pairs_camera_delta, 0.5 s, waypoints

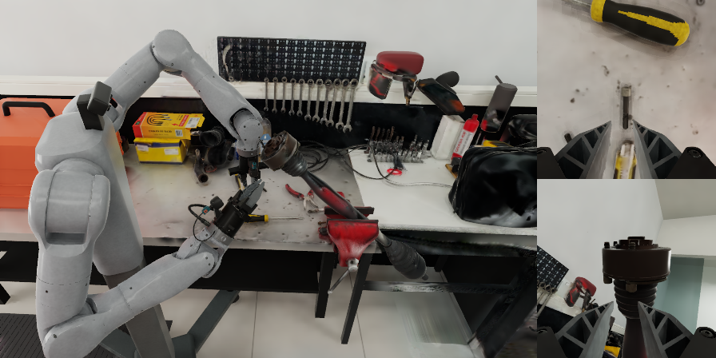R -22 13 873, 64 -76 3, 34 25 -91, 21. L -71 31 1207, 0 81 59, -94 20 -27, 19. Camera 808, 0 -81 -59

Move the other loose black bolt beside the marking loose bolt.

R: position x=+0 y=+0 z=+0 rotation rx=+0.0 ry=+0.0 rz=+0.0 grip=-1 | L: position x=+0 y=+52 z=+25 rotation rx=+0.0 ry=+0.2 rz=+0.4 grip=-1
